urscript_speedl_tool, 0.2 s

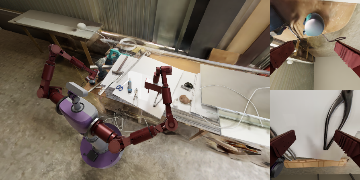R 161 933 605, 0 100 1, 93 0 -38, 79. L -520 1126 943, -46 81 37, -62 1 -79, 85. Camera 1241, 0 82 57, 100 0 0

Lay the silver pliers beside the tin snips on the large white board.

speedl(in_tool([-0.118, -0.252, -0.042, 0.01, 0.00, -0.62]), a=5) # right
rq_move(37) # right
speedl(in_tool([0.000, 0.000, 0.000, 0.00, 0.00, 0.00]), a=5) # left
rq_move(18) # left
